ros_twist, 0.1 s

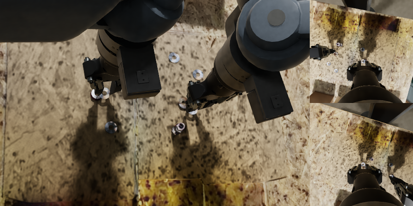R 366 -68 22, 0 0 -100, -23 97 0, 20. L 397 95 23, 0 0 -100, -12 99 0, 21. Camera 148 199 700, 31 -26 -91, -9 -97 25

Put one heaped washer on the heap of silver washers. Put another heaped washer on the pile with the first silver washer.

right_twist: {linear: {x: 0.025, y: 0.016, z: 0.005}, angular: {x: 0.00, y: 0.00, z: 0.00}}
right_gripper: {position: 0.009}
left_twist: {linear: {x: 0.006, y: 0.015, z: 0.002}, angular: {x: 0.00, y: 0.00, z: 0.00}}
left_gripper: {position: 0.008}
